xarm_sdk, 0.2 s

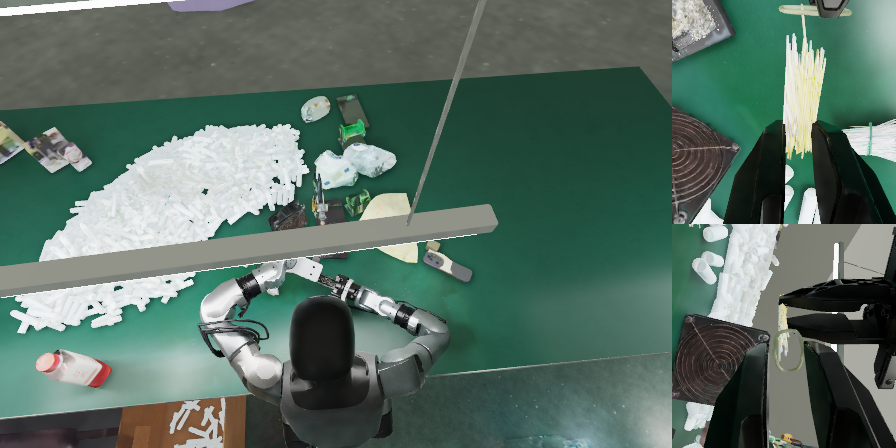R 295 36 109, 46 89 -2, -22 13 97, 16. L 324 93 117, 23 -11 -97, -87 42 -26, 12. Camera -86 -12 1072, 50 -2 -87, -5 -100 -1
right.set_servo_cartesian([295.0, 36.4, 109.3, 91.0, 14.7, 153.1])
right.set_gripper_position(162)
left.set_servo_cartesian([324.2, 93.0, 116.6, -165.1, 0.1, -115.9])
left.set_gripper_position(125)

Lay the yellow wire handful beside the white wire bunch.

right.set_servo_cartesian([297.7, 35.4, 109.2, 91.1, 14.2, 152.4])
right.set_gripper_position(157)
left.set_servo_cartesian([324.3, 92.9, 116.6, -165.1, 0.1, -115.9])
left.set_gripper_position(77)
